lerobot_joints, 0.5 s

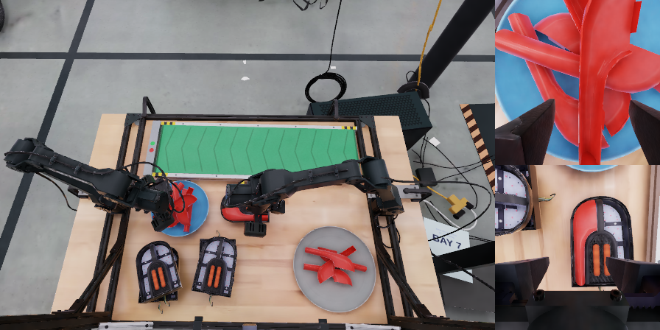R joints 6 123 105 -62 -1 -171, -47 -3 110, -3 21 -98, 100 -5 -4, 79. L joints -16 57 36 -54 -11 -47, -23 273 88, 12 -29 -95, -85 -52 6, 53. Camera -299 3 1034, 41 1 -91, 1 -100 0
{"right_j1.pos": 5.6, "right_j2.pos": 122.7, "right_j3.pos": 104.5, "right_j4.pos": -61.5, "right_j5.pos": -1.1, "right_j6.pos": -171.1, "right_grip.pos": 99, "left_j1.pos": -15.7, "left_j2.pos": 57.4, "left_j3.pos": 36.1, "left_j4.pos": -54.0, "left_j5.pos": -11.0, "left_j6.pos": -46.5, "left_grip.pos": 67}

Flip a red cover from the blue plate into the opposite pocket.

{"right_j1.pos": 5.6, "right_j2.pos": 122.7, "right_j3.pos": 104.5, "right_j4.pos": -61.5, "right_j5.pos": -1.1, "right_j6.pos": -171.1, "right_grip.pos": 99, "left_j1.pos": -14.2, "left_j2.pos": 59.4, "left_j3.pos": 33.2, "left_j4.pos": -48.8, "left_j5.pos": -10.6, "left_j6.pos": -45.1, "left_grip.pos": 46}
